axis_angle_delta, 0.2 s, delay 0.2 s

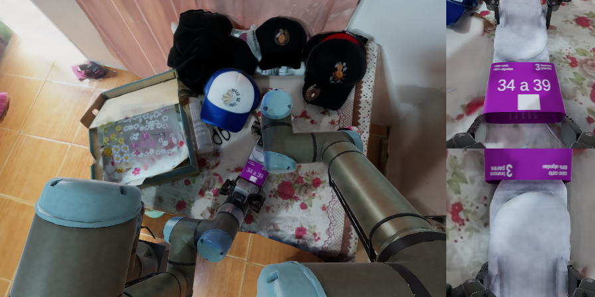R 507 -69 34, 6 -1 -100, 28 96 0, 75. L 339 -19 17, 67 -19 -72, -28 -96 0, 80. Camera 200 -47 868, 28 16 -95, 20 -97 -11

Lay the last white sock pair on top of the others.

right position: -0.4 0.3 -0.2; rotation: -0.93 -0.36 -0.05 0.2; gripper: 5.7
left position: 0.0 0.0 0.0; gripper: 8.1
